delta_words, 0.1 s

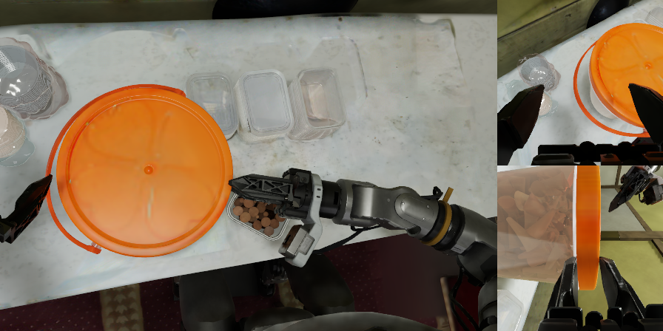R 93 507 69, -99 3 13, -3 -100 1, 21. L -151 425 72, 35 62 71, 90 -2 -43, 82. Camera 704, 21 96 18, 98 -21 0

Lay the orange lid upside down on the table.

R up 22 away 1 tipleft 1 close 21 L right 0
